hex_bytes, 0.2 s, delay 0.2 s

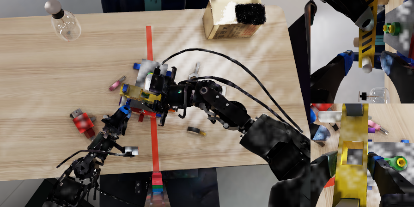R -24 621 163, -74 65 17, 23 1 97, 34. L -73 618 123, 55 1 83, -1 100 0, 39. Camera 750, 1 98 22, 100 -1 0

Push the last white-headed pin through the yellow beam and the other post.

800800800800800800FFF7EB80486C80080080094A
